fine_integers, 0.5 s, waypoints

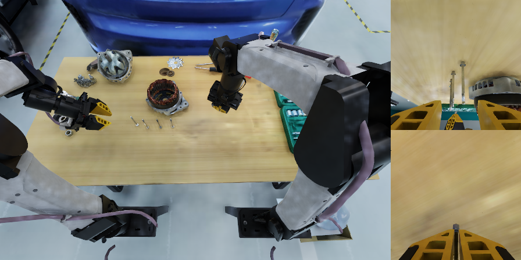R 361 -83 84, 4 4 -100, -48 -88 -6, 2. L 313 311 89, 8 -62 -78, 99 15 -2, 31. Camera 59 5 557, 41 0 -91, 1 -100 0
36094,-8258,8364,-29947,7691,-517,247,31256,31070,8899,16723,19599,-6005,3123

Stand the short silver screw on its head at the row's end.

33859,2336,8981,-27273,9588,6791,0,31247,31059,8893,16723,19599,-6006,3128
